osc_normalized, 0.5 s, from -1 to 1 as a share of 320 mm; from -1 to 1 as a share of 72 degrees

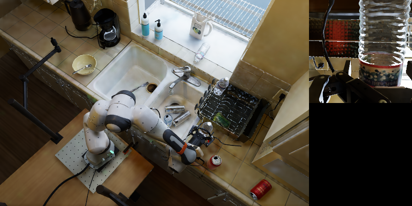R 478 -484 114, 100 0 -9, 0 100 0, 88. Camera -112 -551 1417, 35 29 -89, 64 -77 0

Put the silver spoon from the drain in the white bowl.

[-0.203, 0.035, 0.016, 0.023, 0.040, 0.023, -0.99]
